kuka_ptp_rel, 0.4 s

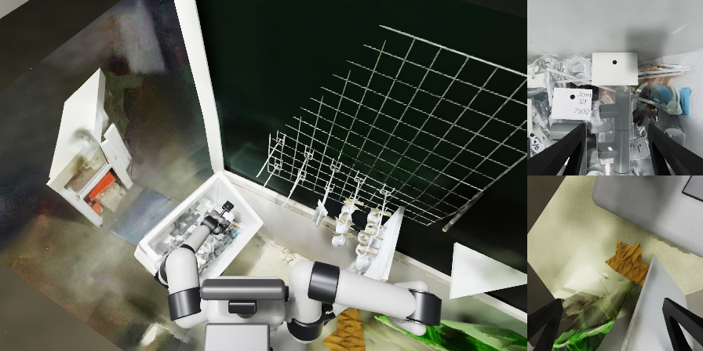R joints -61 96 -123 -142 -38 26 -59, 19 -234 578, -40 -7 -91, 84 37 -40, 89. L joints -8 26 -34 -81 7 43 -7, 456 173 367, 40 -9 -91, -57 -80 -17, 54. Camera -126 -45 1822, 50 1 -86, 1 -100 0

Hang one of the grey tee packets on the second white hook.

L: PTP_REL {A1 -0.34, A2 -4.18, A3 1.50, A4 9.01, A5 -3.99, A6 -5.02, A7 -1.36}
L: GRIP(55.7)
